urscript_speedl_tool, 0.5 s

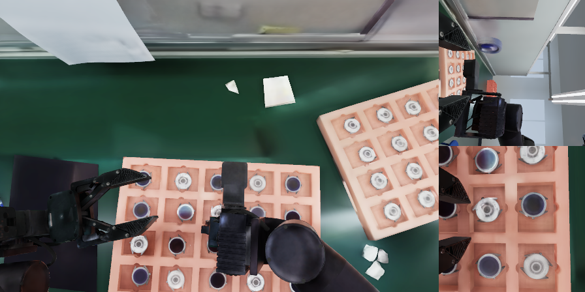R 31 715 -15, 0 100 5, 100 0 -6, 47. L -107 501 37, 97 -10 23, 23 0 -97, 63. Camera 785, 2 97 24, 100 -2 0

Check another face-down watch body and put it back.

speedl(in_tool([0.037, -0.021, 0.001, 0.00, 0.00, 0.00]), a=5) # right
rq_move(139) # right
speedl(in_tool([0.000, 0.000, 0.000, 0.00, 0.00, 0.00]), a=5) # left
rq_move(100) # left
